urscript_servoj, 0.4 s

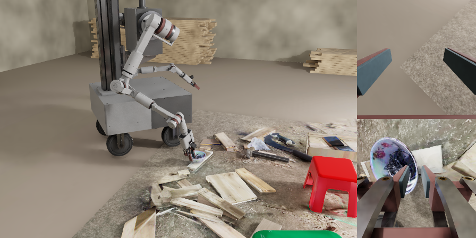R joints 60 -89 -48 -87 46 61 5, 175 -504 75, 33 16 -93, -83 -42 -37, 21. L joints -80 -89 102 -103 14 46 -17, 645 395 238, 75 1 -66, 0 -100 -2, 78. Torso joints 86. Base. Camera -603 -2115 972, 37 86 -34, 92 -39 0
servoj([1.0415, -1.5562, -0.8375, -1.5159, 0.8095, 1.0688, 0.0884]) # right
rq_move(186) # right
servoj([-1.4012, -1.5459, 1.7830, -1.7946, 0.2474, 0.8041, -0.2933]) # left
rq_move(0) # left
set_torso([0.086])
set_base([0.000, 0.000, 0.0000])

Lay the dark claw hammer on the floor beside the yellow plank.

servoj([1.0187, -1.5567, -0.8346, -1.5868, 0.8075, 1.1106, 0.1274]) # right
rq_move(0) # right
set_base([0.000, 0.000, -0.0001])
